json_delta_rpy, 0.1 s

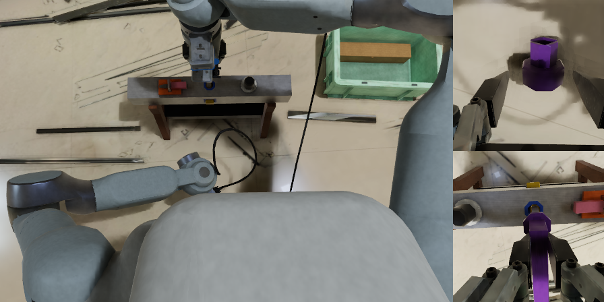R 434 68 383, -1 0 -100, 0 100 0, 16. L 201 110 23, 8 4 -100, -47 88 0, 62. Camera 101 26 1196, 16 0 -99, -2 -100 0

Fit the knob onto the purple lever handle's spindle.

{"right": {"position": {"x": 0.6, "y": -0.1, "z": -9.5}, "rotation": {"roll": -0.1, "pitch": -0.2, "yaw": 0.2}, "grip": 0.00}, "left": {"position": {"x": 0.1, "y": 0.6, "z": -0.3}, "grip": 0.60}}
